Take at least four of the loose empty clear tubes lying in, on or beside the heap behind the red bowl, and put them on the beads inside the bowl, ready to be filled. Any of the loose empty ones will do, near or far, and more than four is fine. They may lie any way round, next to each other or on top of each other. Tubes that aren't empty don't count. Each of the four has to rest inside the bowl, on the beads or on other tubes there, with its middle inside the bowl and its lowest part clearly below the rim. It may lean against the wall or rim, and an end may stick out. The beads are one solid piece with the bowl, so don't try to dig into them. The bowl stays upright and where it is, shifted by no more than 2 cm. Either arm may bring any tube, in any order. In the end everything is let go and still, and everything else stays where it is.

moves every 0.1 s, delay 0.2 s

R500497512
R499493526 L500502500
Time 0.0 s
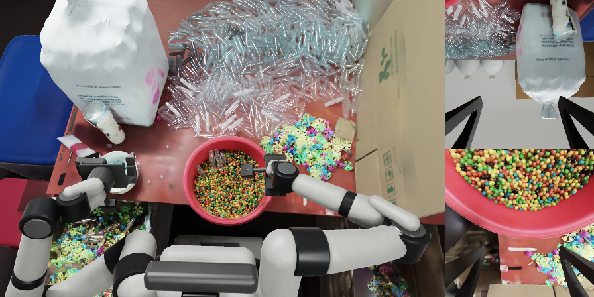C567 R535756329500600502502498600089e588669274 L425688325497560580400498498089e388705234

R498495538502502501500 L500503500
R495498541504503503500 L500502500
R495503537503504504500
R495506535504506506487e493513516
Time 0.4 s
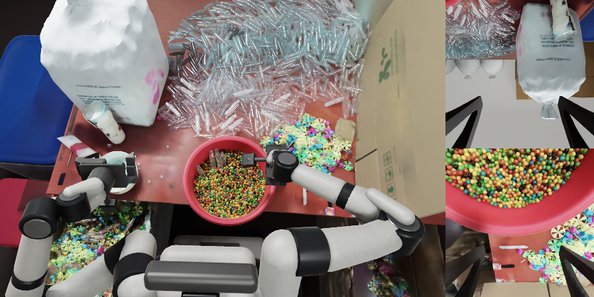C567 R536755341500600504506496600089e587671278 L425688325497560580400498498089e388705234

R494507536505508507487e494515514
R495504534506508506494
R494505534506509507488
R495508534506511508488
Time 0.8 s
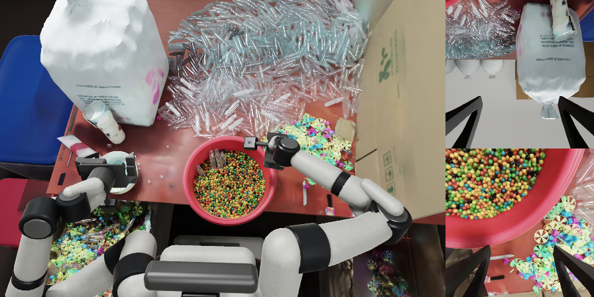C567 R536757355493599510517491598075e585678284 L425688325497560580400498498089e388705234

R498507526505509506494
R498507524505509506488
R497507532506512508488
R500505525505509505494
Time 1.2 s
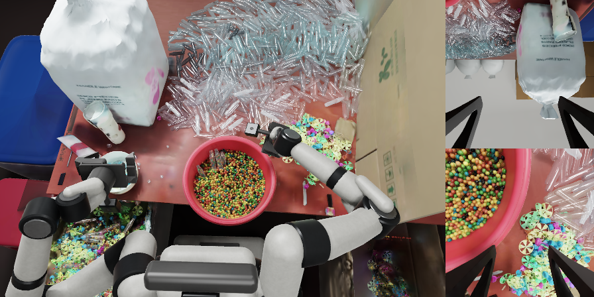C567 R534760366486597519531486594057e583685287 L425688325497560580400498498089e388705234

R497508522504508506496
R496508530506511508495
R498506526505509506500
R496508523504508506500
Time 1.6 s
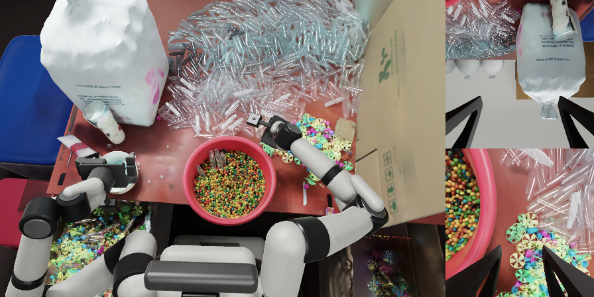C567 R535763378482594530547481587046e580693290 L425688325497560580400498498089e388705234

R495508531506510507500
R498506530506509506500
R494508528505506506500
R494508534505507506500
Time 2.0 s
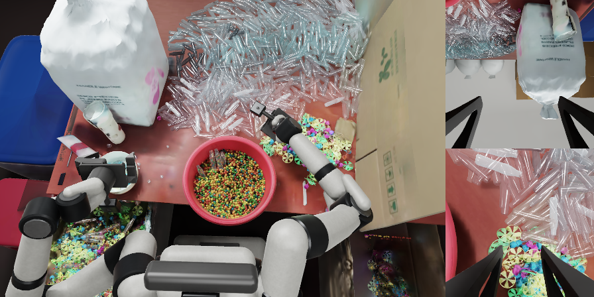C567 R535767387480590538559480579045e575702293 L425688325497560580400498498089e388705234

R497507536505507505500
R495503523504504503500
R495502519503501502500
R498503520
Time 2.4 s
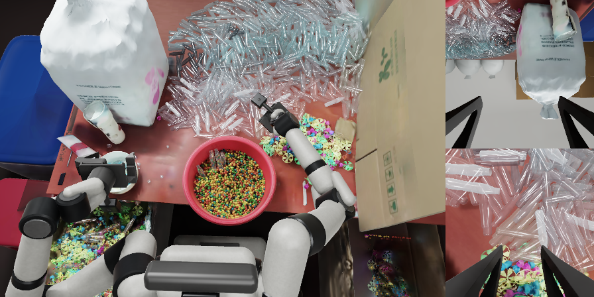C567 R534771398478587544566481572045e568707297 L425688325497560580400498498089e388705234

R501504519
R498499517
R496497515
R497497512
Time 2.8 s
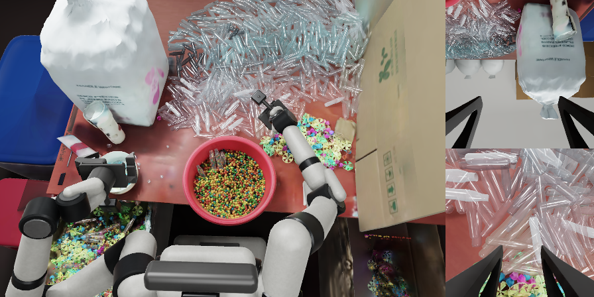C567 R535775403478587545567480572045e563708300 L425688325497560580400498498089e388705234

R498497511
R499497510
R500497510
R499497510
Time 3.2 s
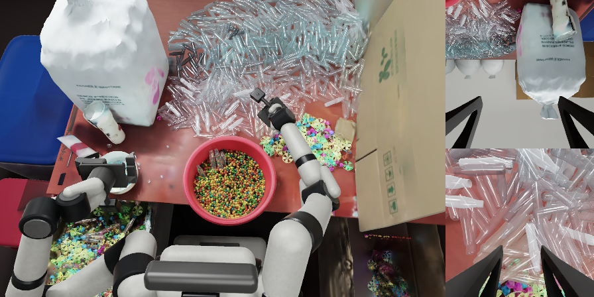C567 R534776406478587545567480572045e560708303 L425688325497560580400498498089e388705234

R499496510
R498495507
R498494505
R499495504
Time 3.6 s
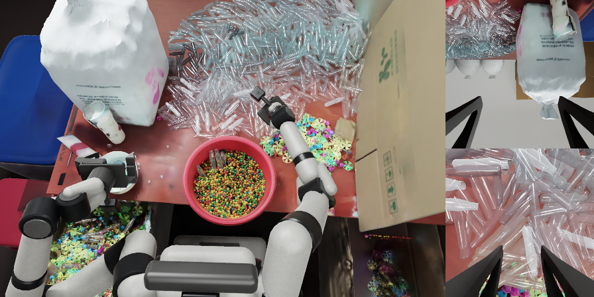C567 R534777408478587545567480572045e558708304 L425688325497560580400498498089e388705234

R500495504
R500495504
R499496504
R499497502
hold
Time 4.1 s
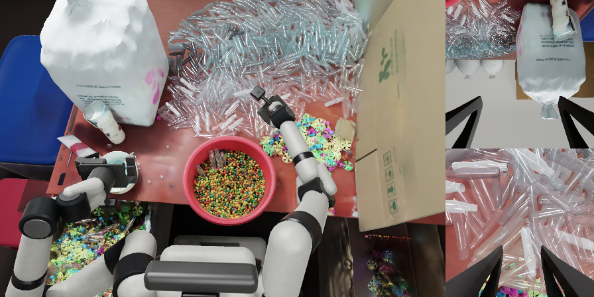C567 R534775409477586546567479572045e558708304 L425688325497560580400498498089e388705234

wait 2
R503511503503499504486
R505521505506498507486
R508523499503499505494
R505525496501499503500
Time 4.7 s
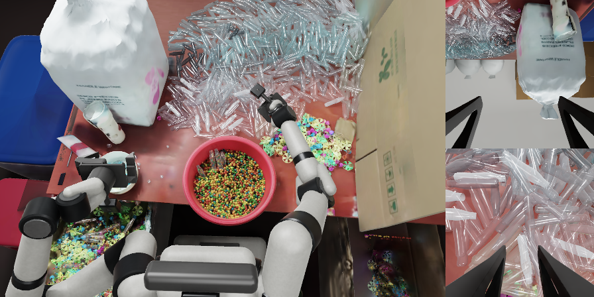C567 R534776412471581551566478572030e557709304 L425688325497560580400498498089e388705234

R501517503503498504500
R502509503502499503500
R500511500
R499512501
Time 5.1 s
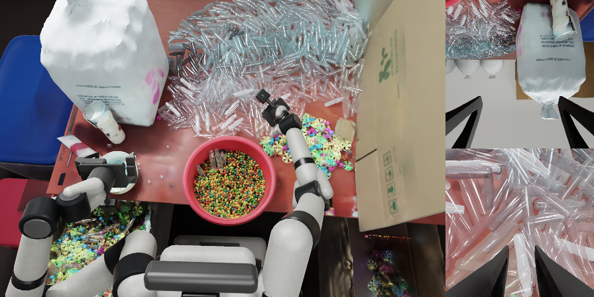C567 R537783412468579552566479572031e556712304 L425688325497560580400498498089e388705234

R499509501
R499506502
R499504504
R500506502
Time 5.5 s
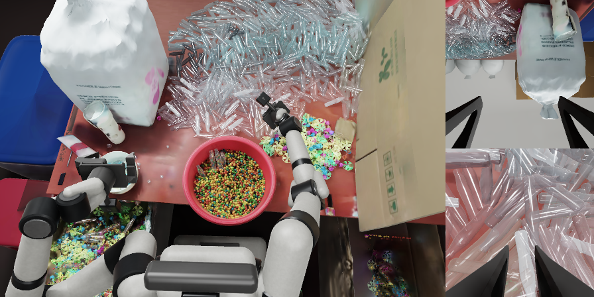C567 R537787412467579552566480572031e553713305 L425688325497560580400498498089e388705234

R499504501
R499504501
R500506501
R500507501
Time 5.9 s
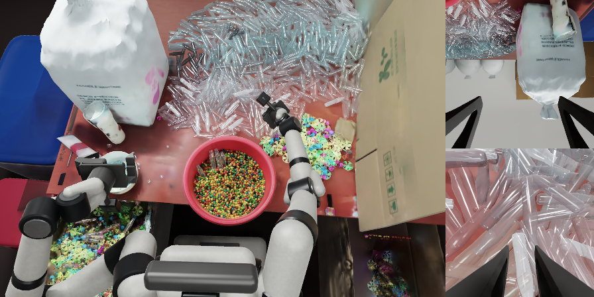C567 R537788413467579552566480572031e550712306 L425688325497560580400498498089e388705234

R500506500
R500500500
R500500500
hold
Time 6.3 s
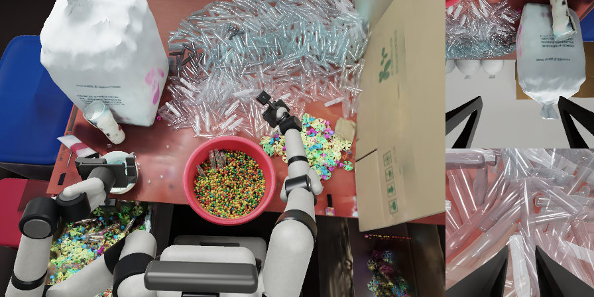C567 R537789414466578552565480573032e549711308 L425688325497560580400498498089e388705234

hold
hold
hold
R501501500500500500488
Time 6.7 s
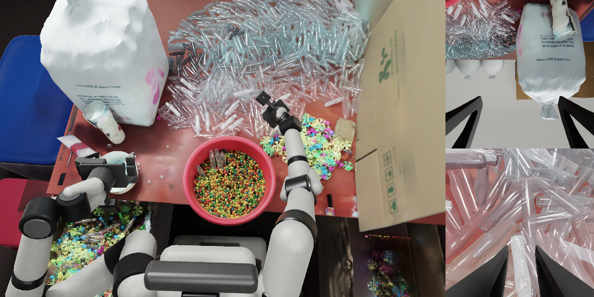C567 R537789414466579552565480573032e548711308 L425688325497560580400498498089e388705234

R501502500500500500488
R501503499500500500484
R500503499501500500490
R500503499501499500493
R500502499501499500493
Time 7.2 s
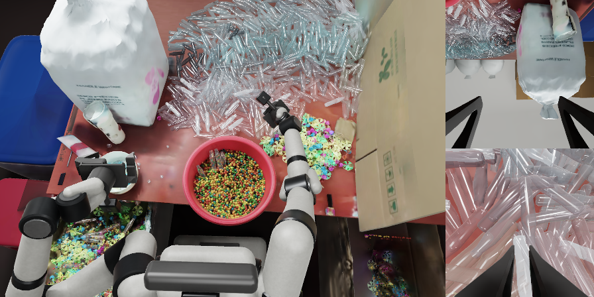C567 R537789414466579552566480573017e548711308 L425688325497560580400498498089e388705234

R500502499500500500493
R500502499
R500502499
R501502499
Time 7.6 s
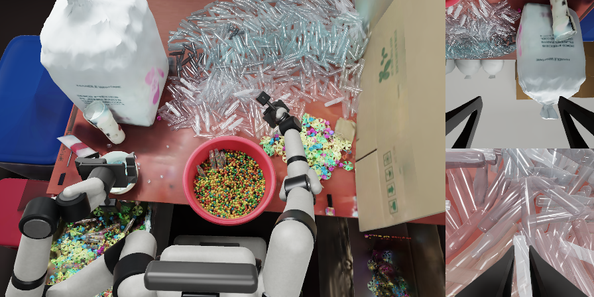C567 R537789414466578552566480573017e549711307 L425688325497560580400498498089e388705234

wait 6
R501495499
R501490499
R501478500
R501468501
R496458490
R494453478499500500490
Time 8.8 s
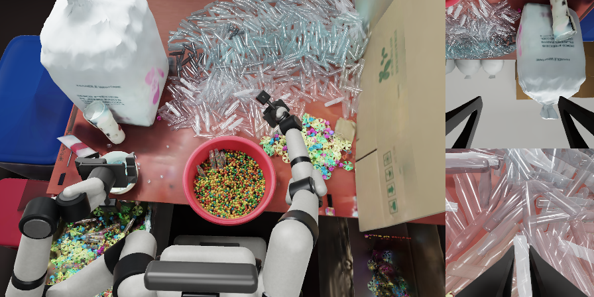C567 R536781413466578552566481573017e557710303 L425688325497560580400498498089e388705234

R490459464497499501490
R491470456496500500490
R490484456495500500490
R488490461495500500490
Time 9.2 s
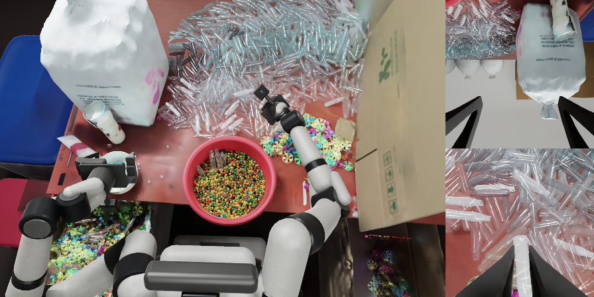C567 R531765402464578551566482573017e569708296 L425688325497560580400498498089e388705234

R489491464496500501490
R492495477
R492497476497499500490
R491495470496500500490
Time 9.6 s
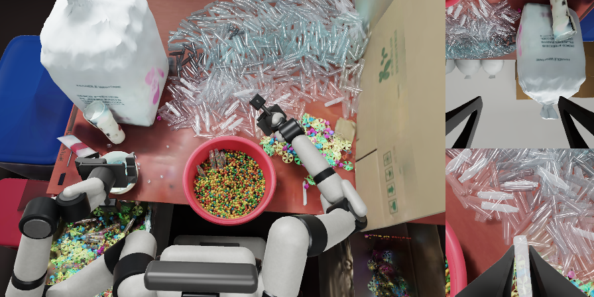C567 R526761389463580548566486574017e577707289 L425688325497560580400498498089e388705234

R484491464496499502490
R492495478
R493499477497500500490
R490499469497500501490
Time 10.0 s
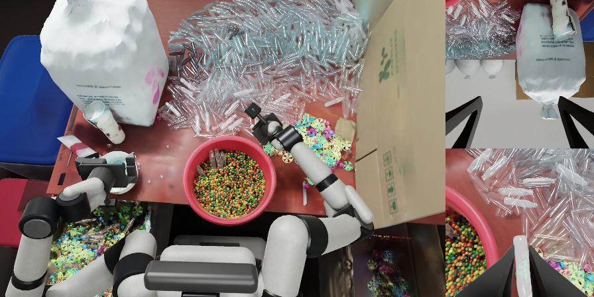C567 R522758379462581545566490575017e580707285 L425688325497560580400498498089e388705234

R483497462496499502490
R491501475497500501490
R492504476497500500490
R490504471497500501490
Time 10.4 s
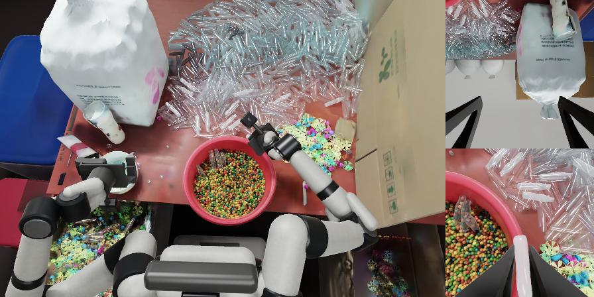C567 R517758368461582542566493574017e582709280 L425688325497560580400498498089e388705234

R484505462496499502490
R491505475497499501490
R492510477497499500490e504497494
R490514473497499500490e504498492
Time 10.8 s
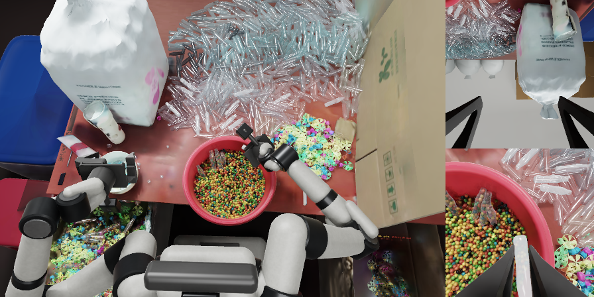C567 R514761357461583540567496574017e583711275 L425688325497560580400498498089e388705234

R484517466497498502490
R488510478498499502490
R491517481497499502490
R491523482e500503494
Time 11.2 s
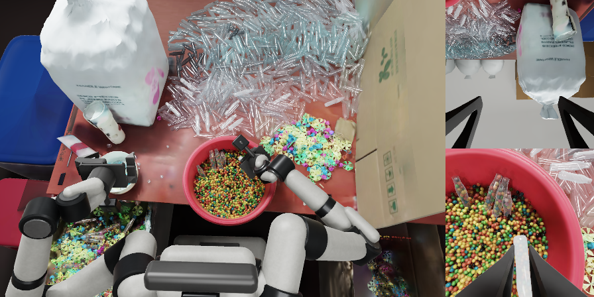C567 R511766348460584538567498574017e584713272 L425688325497560580400498498089e388705234

R489529478e500504493
R495520484
R498514494
R497514497
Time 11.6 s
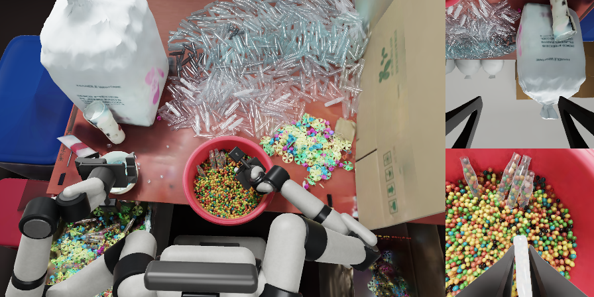C567 R508775342459584536567501574017e584715270 L425688325497560580400498498089e388705234

R496517494
R493513494
R493509496
R494507496
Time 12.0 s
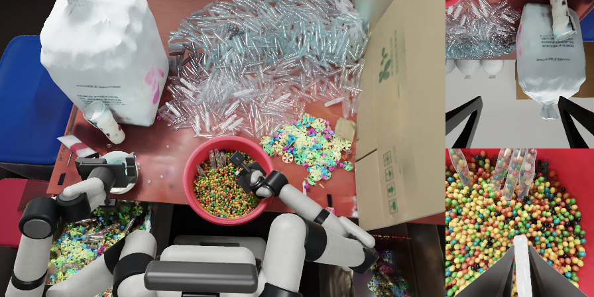C567 R509781342461584538568498574017e583716268 L425688325497560580400498498089e388705234

R494506496
R494505497
R494504497e499499503
R494504497e499498503
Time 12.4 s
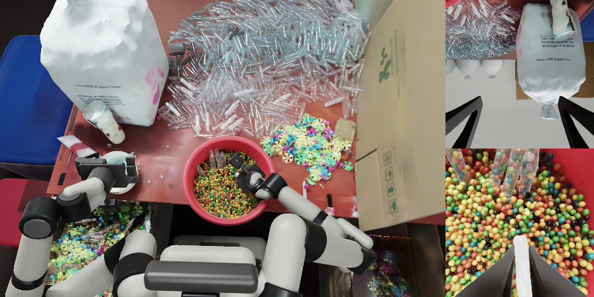C567 R509784341461584538568498574017e583717268 L425688325497560580400498498089e388705234

R495503498
R495500500
R494498499499499501514
R495497499499499501514
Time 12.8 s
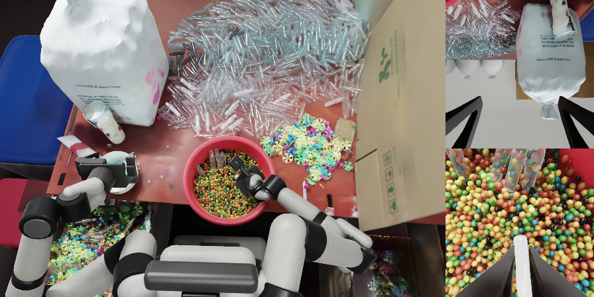C567 R508787340460584537567499574017e582717268 L425688325497560580400498498089e388705234

R496497499500499501512
R496498498
R496498498
R497499498
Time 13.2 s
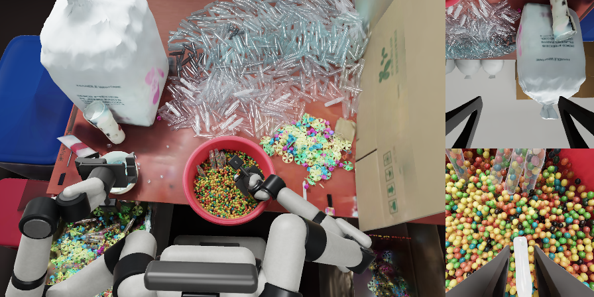C567 R508787341460584537567499574030e582718268 L425688325497560580400498498089e388705234

R498499500
R498499499
hold
hold
hold
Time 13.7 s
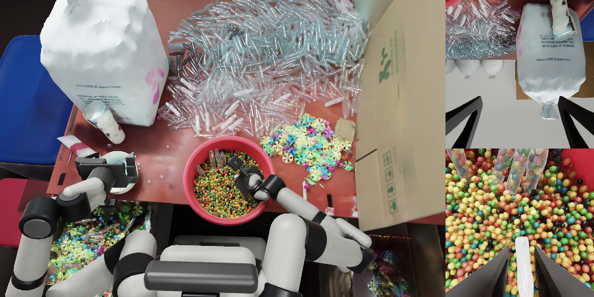C567 R507786340460584537567500574030e582717269 L425688325497560580400498498089e388705234

hold
R499486503
R499473506
R498462520501495496500
R501461531501491491500
R495465535501486491500
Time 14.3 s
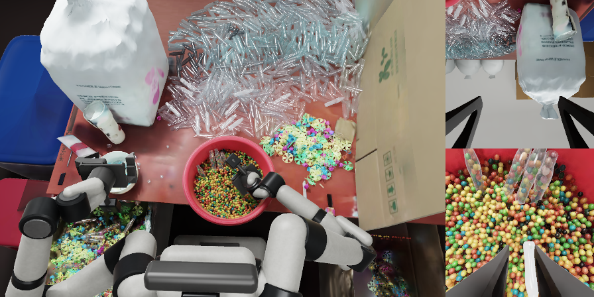C567 R506778342460585534565500576030e582714273 L425688325497560580400498498089e388705234

R493472533501484490500
R497481531501485488507
R496481532502485488507
R495483530501484489507
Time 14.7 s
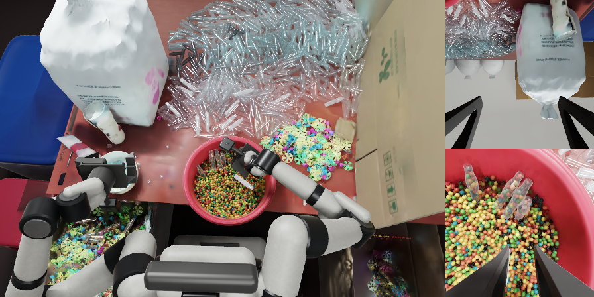C567 R504767355466591524544492590034e577703288 L425688325497560580400498498089e388705234

R496484531502484489500
R494486532502484489506
R493488530502484490500
R492489530502484490500
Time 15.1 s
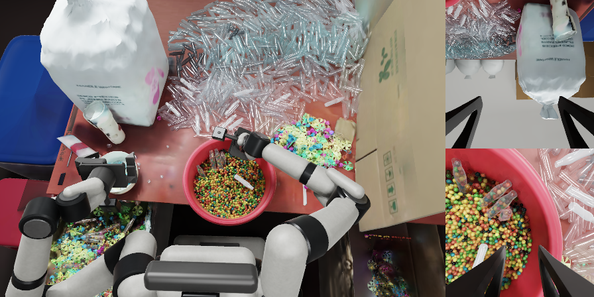C567 R503764364475595518524488596041e571692298 L425688325497560580400498498089e388705234

R493491530501484489500
R491493530501484489500
R490494530501483490500
R490498531500483490500
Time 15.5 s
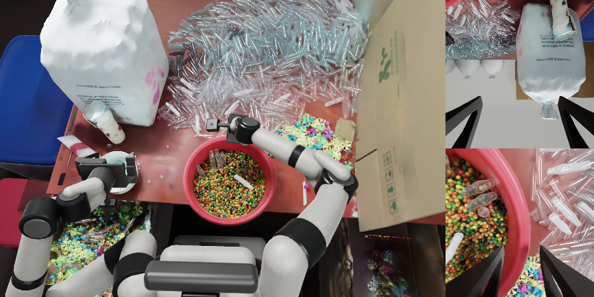C567 R501761376486598513500486599043e560684306 L425688325497560580400498498089e388705234

R492502531500484489500
R490508531500484489500
R488513529500485491500
R489511522500490494500
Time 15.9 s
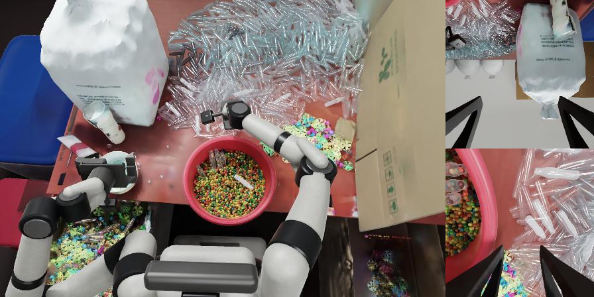C567 R499763389499599512475489596043e548682312 L425688325497560580400498498089e388705234

R492514513500495498500
R494517507
R497519505
R498515505500499500500
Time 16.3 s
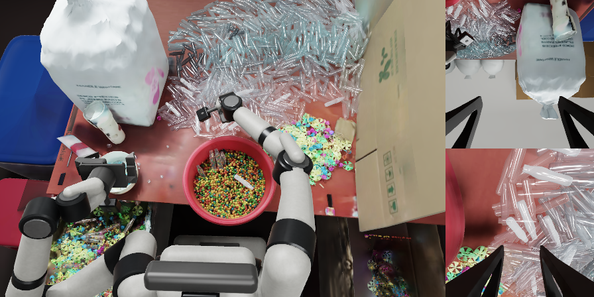C567 R497768395504599511465491593043e536685315 L425688325497560580400498498089e388705234

R497510505
R496508504
R498507503
R498507502
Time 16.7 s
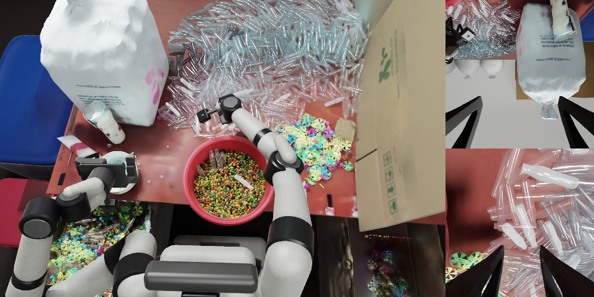C567 R496772397504599511465491593043e532688316 L425688325497560580400498498089e388705234

R499507503500500500500
R499507503
R498507502
R498505501
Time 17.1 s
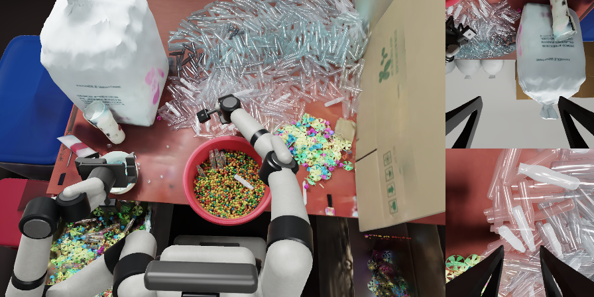C567 R496774398504599511465491593043e529689316 L425688325497560580400498498089e388705234

R499502500
hold
hold
hold
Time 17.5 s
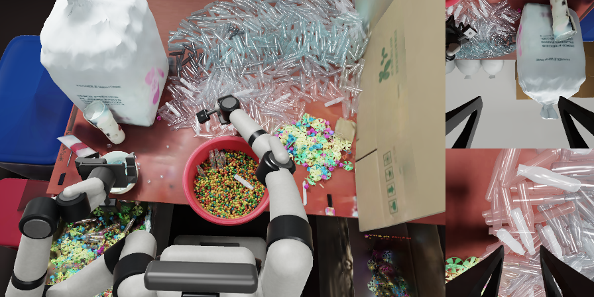C567 R496775398504599511464491593043e528690316 L425688325497560580400498498089e388705234

hold
R502509502503504504500
R503517502505508508500
R507522500505511510500
R511522500504511509500
R508513500502507504500
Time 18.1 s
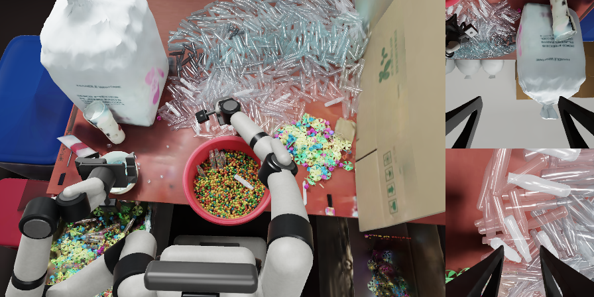C567 R495780399495598518472481594043e531693315 L425688325497560580400498498089e388705234

R503510500500503501500
R500509502
R499507501
R497509499
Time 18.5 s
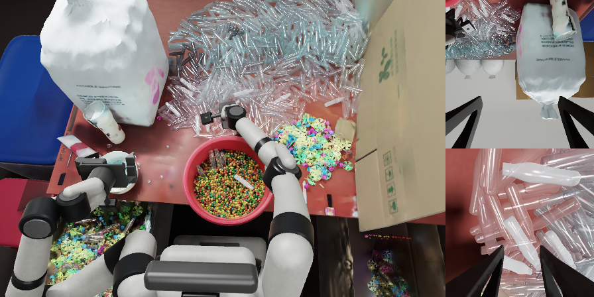C567 R497785400493598520479479596043e532696315 L425688325497560580400498498089e388705234

R498507501
R498507500
R498505500
R498505500
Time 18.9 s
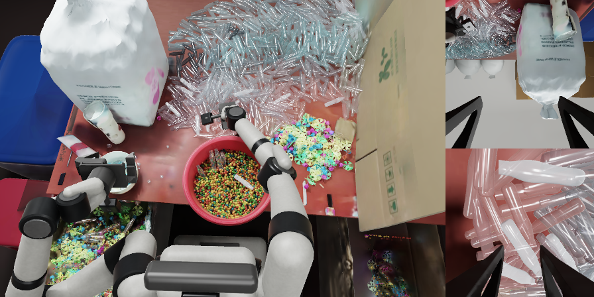C567 R497787400493598520479479595043e530697315 L425688325497560580400498498089e388705234

R498506501
R498507500
R498506499
R498504498
